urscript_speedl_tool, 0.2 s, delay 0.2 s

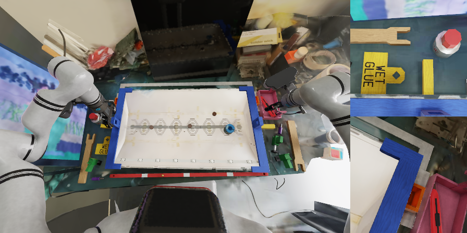R 419 632 277, 21 94 28, 89 -30 33, 59. L -321 592 217, -15 99 0, 2 0 100, 55. Camera 750, -6 94 35, 100 6 0

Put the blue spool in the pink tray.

speedl(in_tool([-0.034, -0.154, -0.131, 0.52, 0.59, -0.39]), a=5) # right
rq_move(21) # right
speedl(in_tool([0.000, 0.000, 0.000, 0.00, 0.00, 0.00]), a=5) # left
rq_move(38) # left
